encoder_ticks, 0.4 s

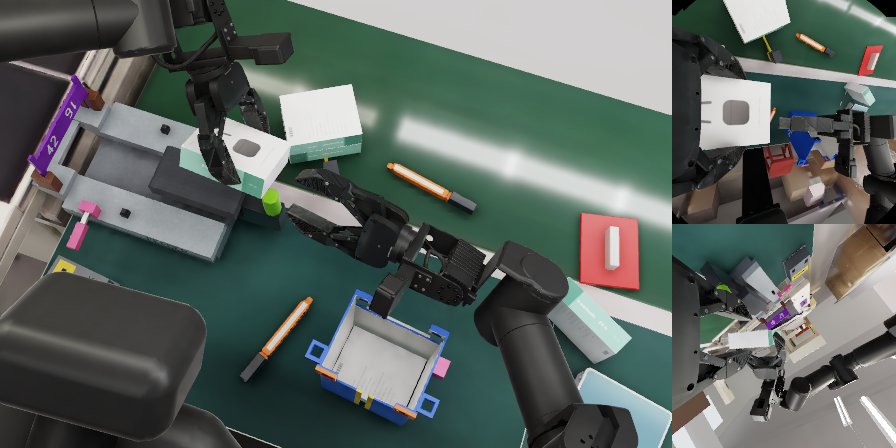R joints -37 -53 61 -83 2 -56 10, 402 -37 241, 14 99 -1, 56 -7 82, 55. L joints 75 152 67 -82 67 41 -70, 418 44 220, -45 -46 -76, -87 4 49, 98. Camera 51 -217 1200, 32 11 -94, 34 -94 0
1629,1445,2741,1103,2069,1406,2167,55,2898,3775,2808,1111,2807,2515,1257,98

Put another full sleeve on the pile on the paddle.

1611,1486,2740,1134,2098,1398,2168,54,2896,3772,2805,1101,2805,2510,1240,93
